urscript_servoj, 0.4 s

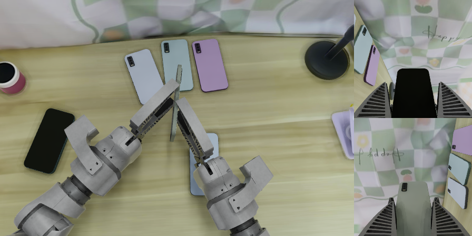R joints -107 -8 -11 -123 89 -14 8, 475 -17 150, 89 45 6, 4 4 -100, 70. L joints 90 -3 -11 -114 -91 54 2, 509 6 151, 73 -69 0, -5 -4 100, 94. Camera 255 13 773, 31 -3 -95, -2 -100 3
servoj([-1.8625, -0.1342, -0.1867, -2.1446, 1.5598, -0.2453, 0.1357]) # right
rq_move(105) # right
servoj([1.5668, -0.0439, -0.1858, -1.9896, -1.5835, 0.9400, 0.0296]) # left
rq_move(55) # left

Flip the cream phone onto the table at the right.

servoj([-1.8624, -0.1338, -0.1867, -2.1438, 1.5598, -0.2449, 0.1363]) # right
rq_move(141) # right
servoj([1.5665, -0.0464, -0.1816, -1.9929, -1.5784, 0.9383, 0.0263]) # left
rq_move(52) # left
